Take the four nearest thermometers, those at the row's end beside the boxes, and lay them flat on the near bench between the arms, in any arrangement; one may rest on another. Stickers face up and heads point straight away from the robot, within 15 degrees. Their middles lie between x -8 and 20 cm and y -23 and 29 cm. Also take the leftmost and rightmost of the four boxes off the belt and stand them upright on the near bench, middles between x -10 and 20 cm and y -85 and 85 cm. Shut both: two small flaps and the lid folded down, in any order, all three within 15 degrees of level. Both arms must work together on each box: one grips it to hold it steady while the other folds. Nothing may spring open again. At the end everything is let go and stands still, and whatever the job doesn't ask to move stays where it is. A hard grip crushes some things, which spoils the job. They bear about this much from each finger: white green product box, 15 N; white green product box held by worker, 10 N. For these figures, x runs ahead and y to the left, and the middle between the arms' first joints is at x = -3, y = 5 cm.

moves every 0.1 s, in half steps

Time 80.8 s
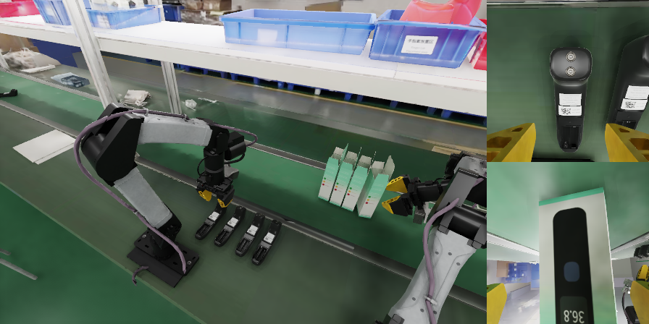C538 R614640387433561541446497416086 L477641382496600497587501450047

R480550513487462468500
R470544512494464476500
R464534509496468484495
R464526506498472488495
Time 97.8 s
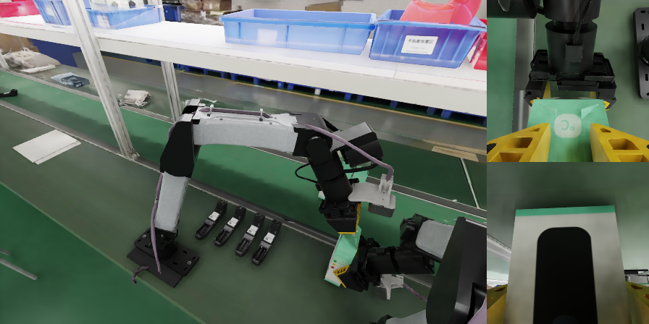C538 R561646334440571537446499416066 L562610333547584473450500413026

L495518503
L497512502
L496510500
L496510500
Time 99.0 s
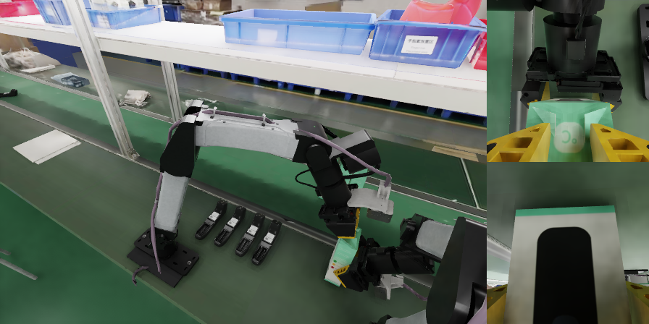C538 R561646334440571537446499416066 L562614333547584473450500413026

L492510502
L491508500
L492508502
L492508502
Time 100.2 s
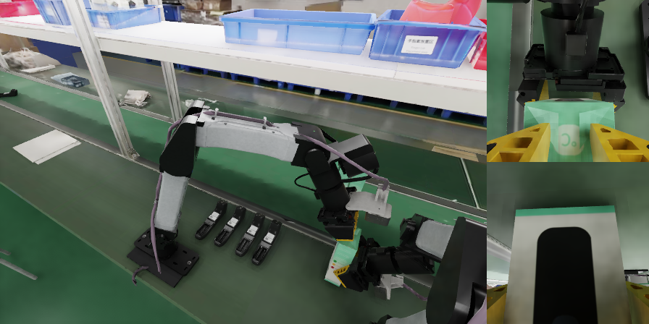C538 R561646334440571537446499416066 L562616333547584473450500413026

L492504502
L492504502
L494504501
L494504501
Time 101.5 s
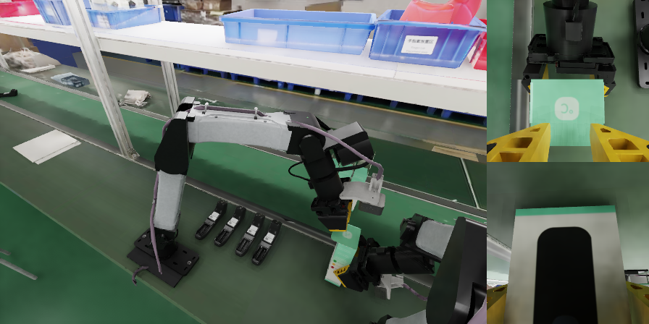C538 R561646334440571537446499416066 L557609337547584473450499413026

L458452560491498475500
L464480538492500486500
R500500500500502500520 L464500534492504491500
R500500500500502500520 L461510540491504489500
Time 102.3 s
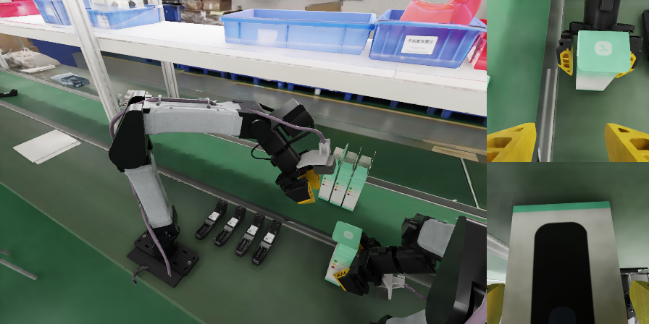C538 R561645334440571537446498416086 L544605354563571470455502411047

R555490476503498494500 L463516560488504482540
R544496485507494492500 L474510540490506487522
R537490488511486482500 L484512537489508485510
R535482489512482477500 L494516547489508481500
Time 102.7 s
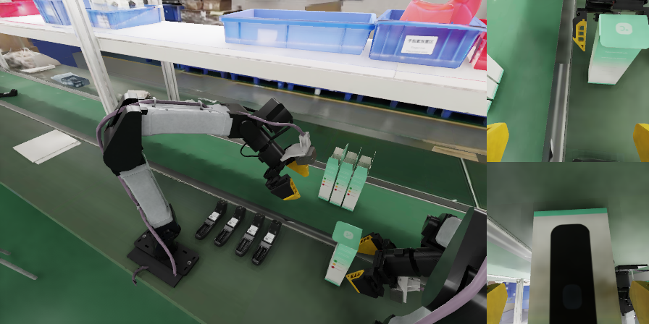C538 R568642331441570539445500416086 L539608367571563468457502410087

R542474488516482471500 L491528562486506478500
R535482489513484474500 L493524541488506486500
R527482494512484473508 L503532537486508487500
R519480496512484473508 L515542547485508485500
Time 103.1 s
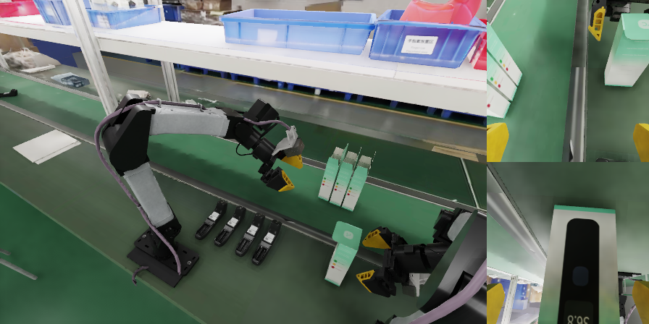C538 R572637331445573541451512414091 L538609377578553467458505410087

R520474498515484469500 L518556561483506486500
R515482498510486474500 L511552540483504494500
R512482498509486475500 L515548535483506491500
R512480498509486475500 L522546543484506488500
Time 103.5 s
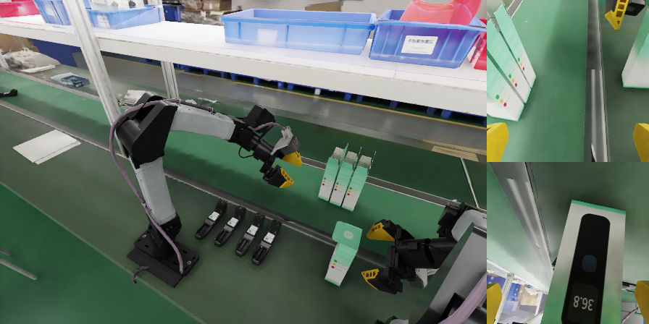C538 R574634332451575544456522413093 L540614385582546465458505409087

R512472500511484471500 L526560559482504487500
R511480499509488475500 L519552542483504494500
R508480498509488475500 L520546539482504492500
R507476496508486473500 L527540549483504486500
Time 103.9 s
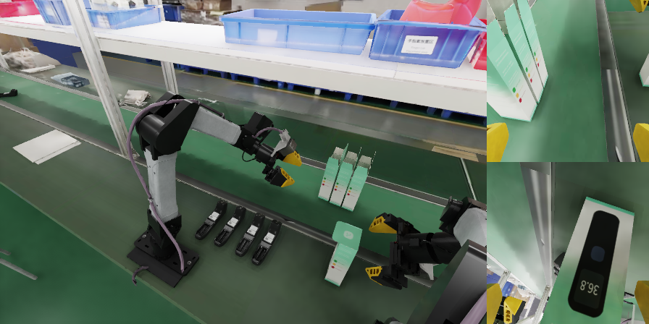C538 R575628332458577547464534413093 L544622396585537463459506409087

R508468498510486469500 L531550563481502486500
R510478497509488475500 L525540548480500493500
R509478495509488475500 L533526550481500490500
R506476494508488473500 L542518559485502485500
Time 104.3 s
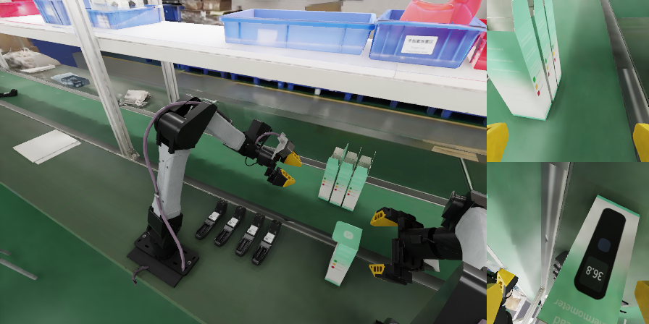C538 R575623332463578551472543414093 L547628404588528463460505409087

R507466496512486468500 L549530571481500486500
R507474496508490473500 L534534552480500493500
R506476494508490473500 L541530548477502497500
R505474493508490473500 L553522553480502493500
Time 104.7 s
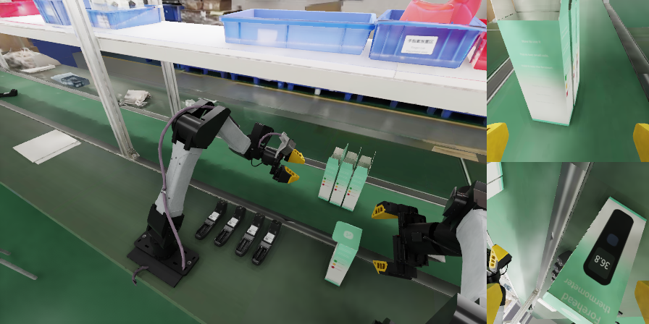C538 R575618332470578555482552416093 L553632413590520462460505408087

R504466491510488469500 L564524565482500489500
R508474493508490473500 L544530546480500497500
R504468491510488469500 L524528526480500505500
R501456486513486463500 L514516513484500504500
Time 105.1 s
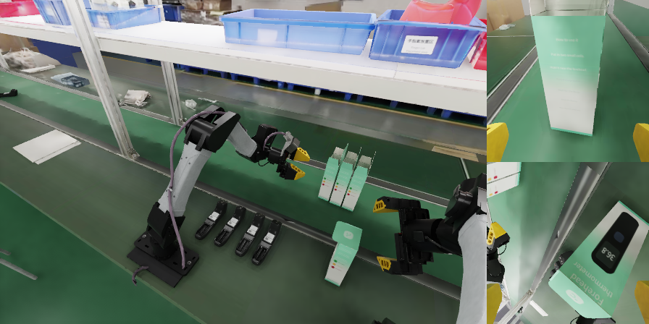C538 R574612332476577559492559420093 L559634419591514461461502408087

R497446483518486458500 L511508512492500502500
R499448482518488458500 L511512512492500502500
R502460483512490464500 L510514510494502501500
R508482489504494475500 L510514510494502501500
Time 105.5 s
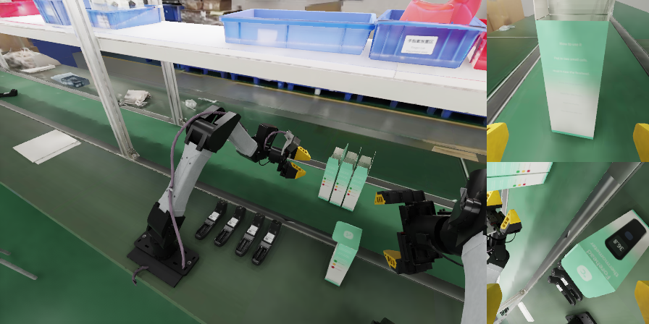C538 R572603329486573567508569428093 L559634420591513461460501408087

R506486490503494477500 L508514507
R505486488504496479500 L505510504
R502482487504496479500 L502504503
R505482488504496479500
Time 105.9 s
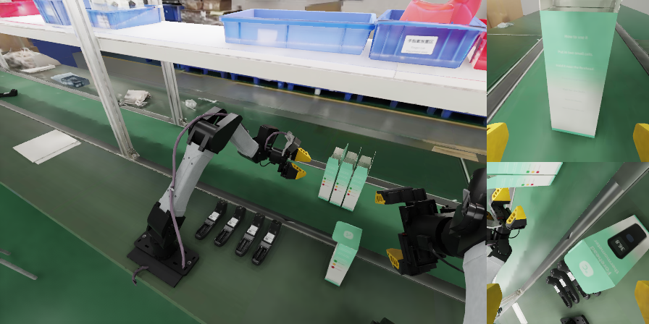C538 R571600328489571569514570430093 L560635420591513460460498408087

R506486490503496480500
R506486490503498480500
R506486490504498482500
R506490490502498483500
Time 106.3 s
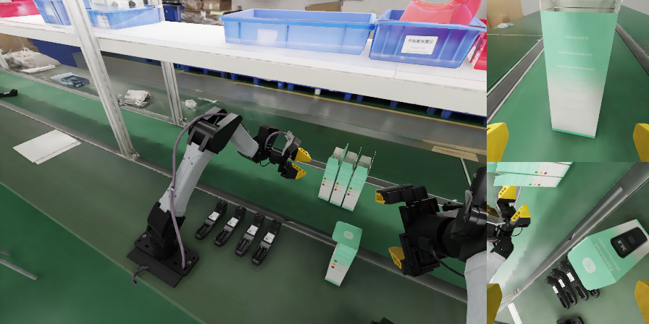C538 R571597327491569572520572433093 L560635421591513460460498408087

R508496493499500487500
R509498495499500489500
R509500495499500489500
R510500497499502489500
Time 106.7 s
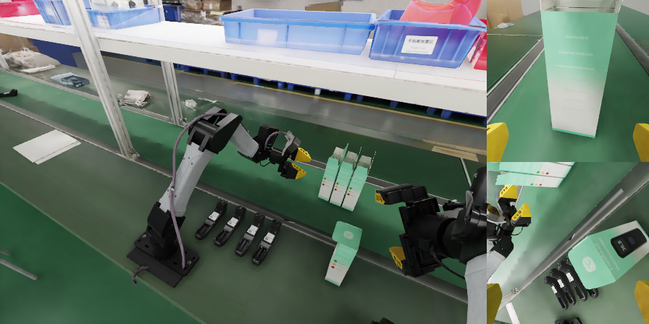C538 R570597327492569572521572434093 L560635421591513460460498408087

R510500497498502492500
R510500497498502492500
R510500497499502494500
R508502498
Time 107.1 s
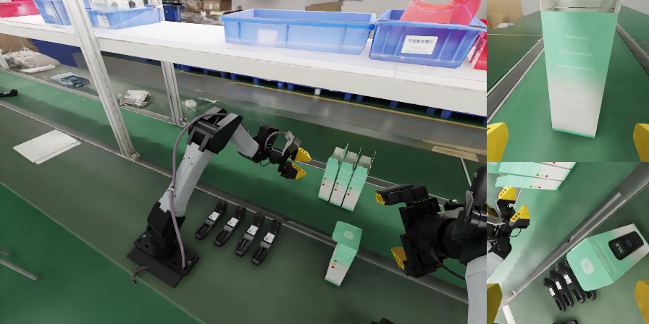C538 R571597326494569572523571434093 L560635421591513460460498408087

hold
hold
hold
hold
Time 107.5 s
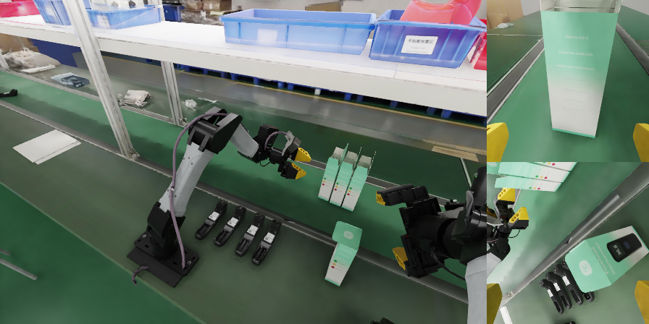C538 R572597326495569572524571433093 L560635421591513460460498408087

hold
hold
hold
L520508491498508497500
L538518481496518493500
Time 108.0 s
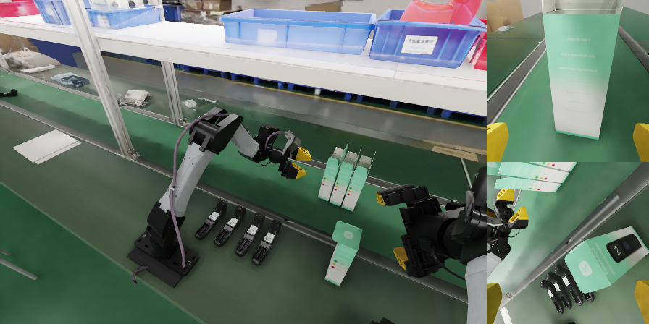C538 R572597326495569572524571433093 L561635422591511459459501409087

L554530470492528493500
L563536453485536494500
L562526443486530496500
L556518441487520501500
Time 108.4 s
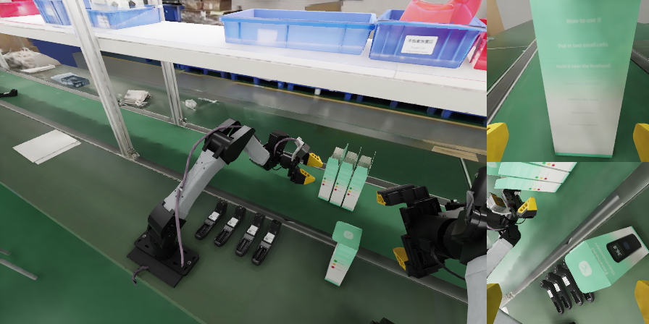C538 R572597326495569572524571433093 L570641419585506448448504415087

L550510447489510504495
L549506457491506505495
L538506470492502507495
L525506484494498506495
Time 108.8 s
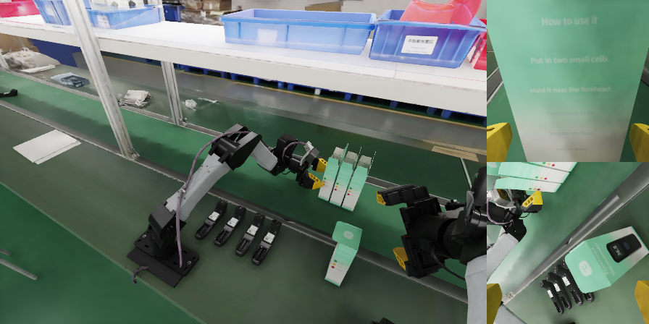C538 R572597326495569572524571433093 L577641411581504442442502419080

L515506494494496506495
L510506497496494505495
L510506497496496505495
L509506495496496505495
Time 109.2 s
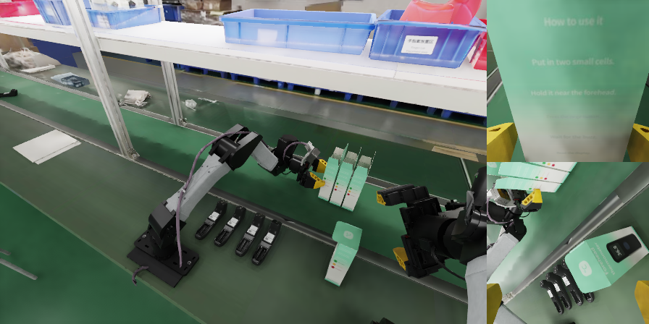C538 R572597326495569572524571433093 L577641412582504443443501418073

L509506495497496504495
L509506495497496504495
L506506494497498504495
L503506496497498504495
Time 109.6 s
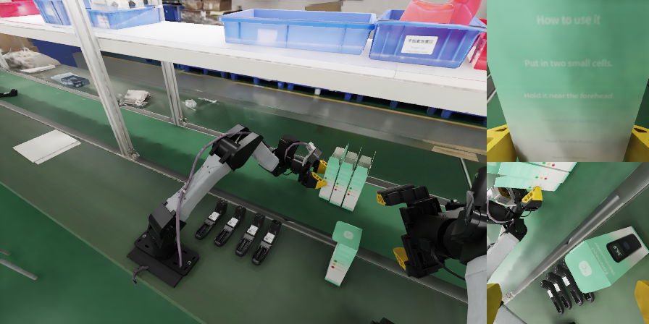C538 R572597326495569572524571433093 L579642411582504444444500417066

L499504498
hold
L497504499
L499504498
L499502498
L497502499
L496494500
L494486501
L485466506
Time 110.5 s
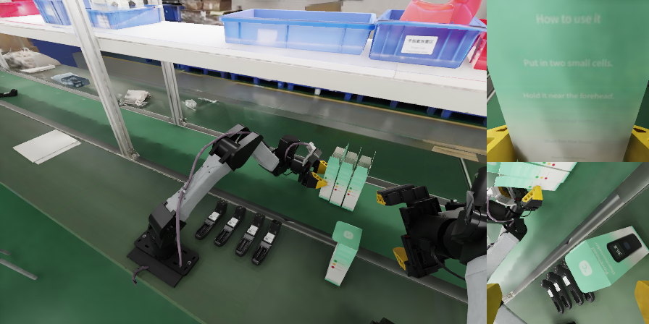C538 R572597326495569572524571433093 L579642411583505444444498417066

L479446512
L478450510
L484452504505504493500
L488454507508504489500
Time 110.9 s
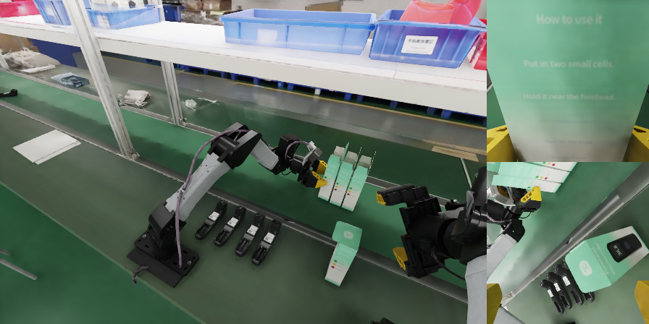C538 R572597326495569572524571433093 L578641411583507444445493417065

L488454507508504489500
L488454507508504489500
L488454507507504492500
L490458506507504492500
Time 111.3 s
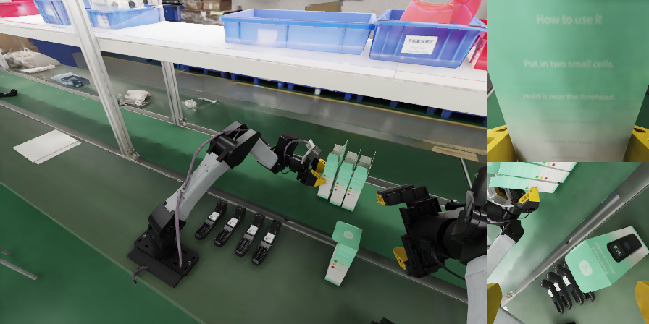C538 R572597326495569572524571433093 L577639412583506444444495417065

L495466503505502493500
L499484498504502495500
hold
L501506497
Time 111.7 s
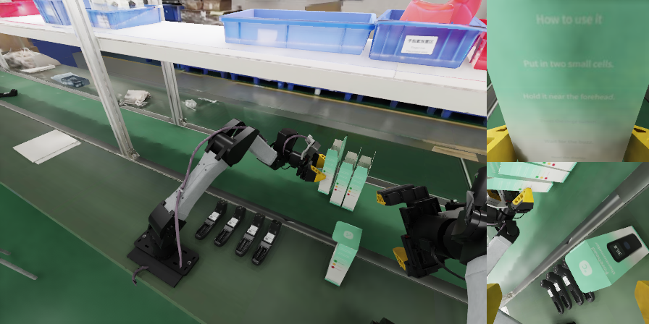C538 R572597326495569572524571433093 L576635412582504443443499418065

L502504499
L502504499
L502504499
hold
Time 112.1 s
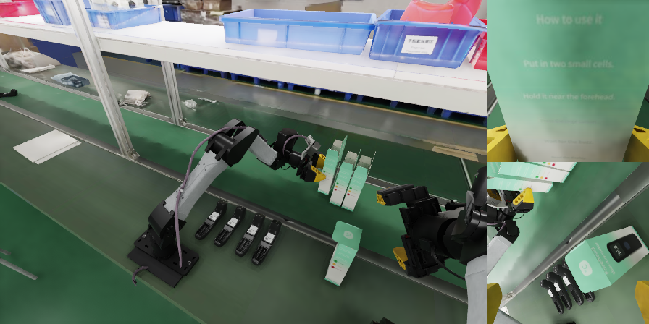C538 R572597326495569572524571433093 L576635412582505443443498418065

hold
hold
L486498478500488500500
L471492457500476500500
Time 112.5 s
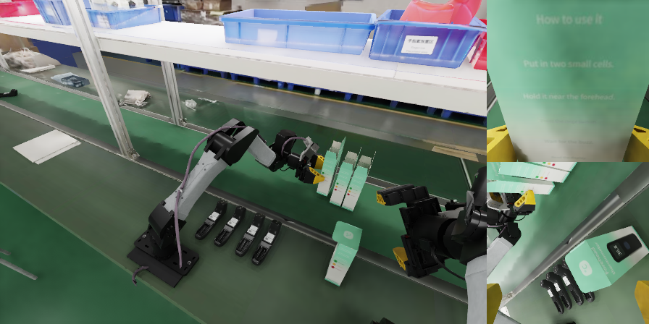C538 R572597326495569572524571433093 L574636410584505445445500416065

L464484444498462501500
L471472440497456502500
L486476455494462501500
L489486467494456501500
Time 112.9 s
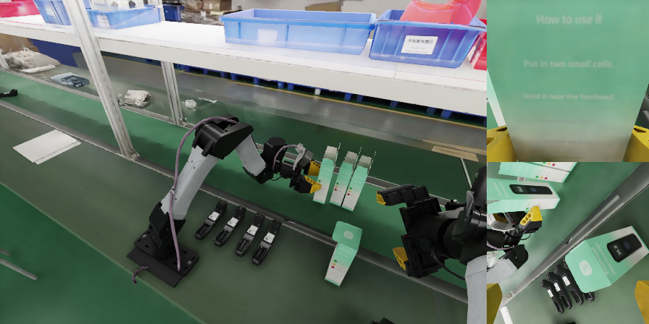C538 R572597326495569572524571433093 L567633398591504459459502409065

L486496471492448502500
L480500465493442504500
L483494466494440501500
L483492470495438498500
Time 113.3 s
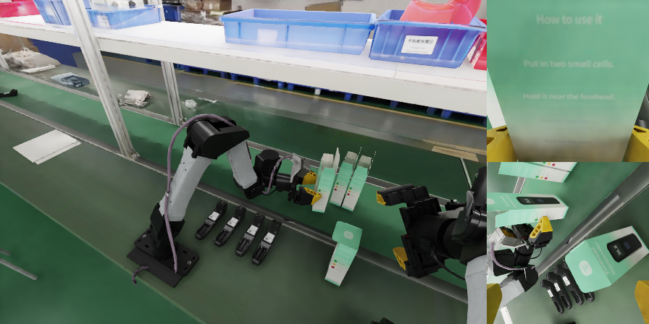C538 R572597326495569572524571433093 L562633388598505480480501402065

L480494477495436498500
R494500506487494498500 L477496479495434498500
R489500513476490498500 L473494481495432498500
R488498523465488490500 L471494482496430497500
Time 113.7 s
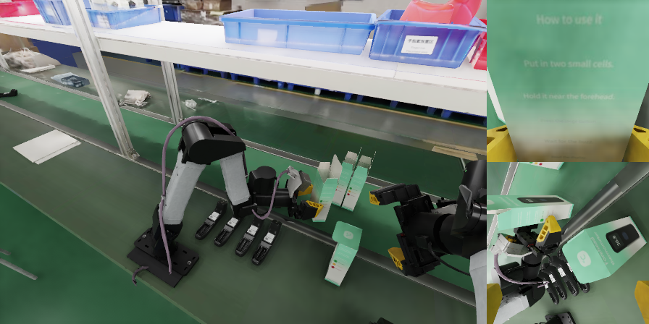C538 R568597327488574566528566430093 L558633377600506505505501400065

R496496530460490481500 L468494484495430496500
R497496531460492474500 L464494486495428496500
R500492537463494466500 L459494488495428496500
R496490541470494459500 L456490488497428495500
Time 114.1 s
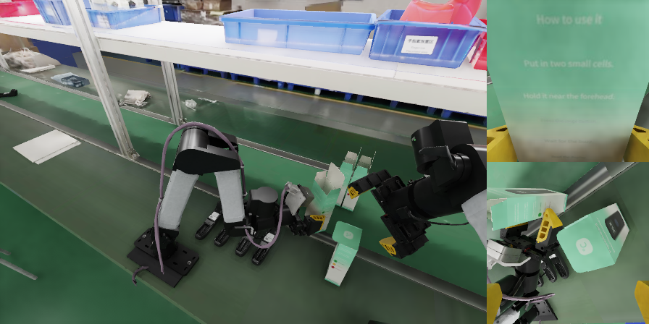C538 R562597331487589545543546422093 L554633367595507531531502405065

R491488546476494454500 L452490488496426493500
R482488546484492451500 L448492485496426493500
R477486549490492449500 L448494485496426493500
R468488550498490446500 L452490483495426491500
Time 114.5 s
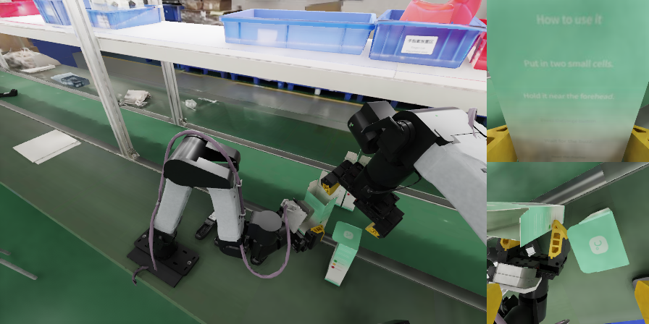C538 R556598337499595531559526423093 L549633360585507553553504415065

R462488551505488447500 L457486481496426489500
R458492549511488450500 L461504483495436487500
R462496542514490455500 L466520492496448484500
R468494536515492462500 L471538498496458489500
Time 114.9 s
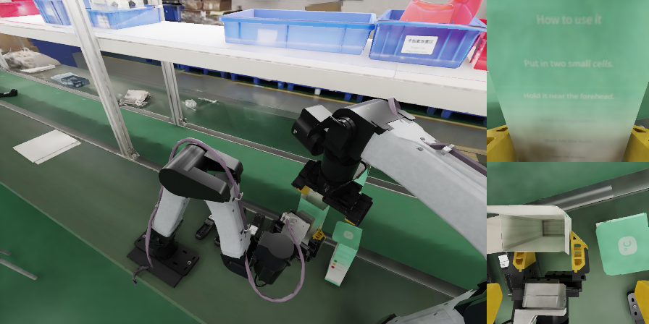C538 R546600342516594531573510432093 L544632355568505573573503432065

R475494533518496467500 L481538499498472492500
R481494527517496472500 L492524498497482490500
R483494523517498477500 L497518499497488490500
R485494522517498481500 L503518496498492492500
